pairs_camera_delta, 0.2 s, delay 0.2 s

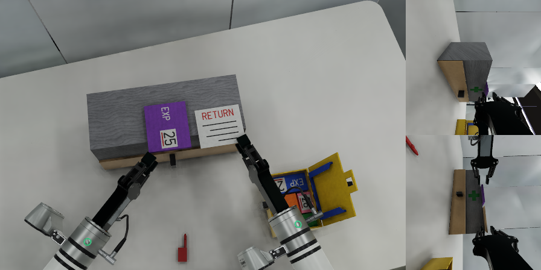R 75 19 813, -45 -84 30, 0 -33 -94, 25. L -98 51 800, 58 -77 27, 0 -34 -94, 26. Camera 900, 0 -33 -94

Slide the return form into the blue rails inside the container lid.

R: position x=-4 y=-7 z=+2 rotation rx=-0.1 ry=-0.1 rz=+0.0 grip=+1 | L: rotation rx=+0.0 ry=+0.0 rz=+0.1 grip=+1
